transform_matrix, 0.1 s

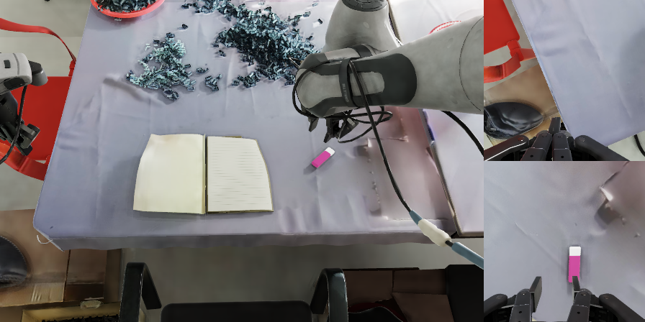R 627 -161 85, 3 2 -100, -68 -73 -4, 40. L 533 452 121, -1 -6 -100, -35 -94 6, 1. Camera 19 13 871, 55 0 -83, 2 -100 2
right matrix: 0.732 -0.681 0.027 0.627 -0.681 -0.732 0.022 -0.161 0.005 -0.035 -0.999 0.085; gripper: 0.040
left matrix: 0.937 -0.349 -0.015 0.533 -0.349 -0.935 -0.059 0.452 0.007 0.061 -0.998 0.121; gripper: 0.001

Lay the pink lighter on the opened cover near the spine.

right matrix: 0.714 -0.701 0.002 0.618 -0.701 -0.714 0.006 -0.174 -0.002 -0.006 -1.000 0.075
left matrix: 0.937 -0.348 -0.015 0.533 -0.348 -0.935 -0.058 0.452 0.006 0.060 -0.998 0.121; gripper: 0.000
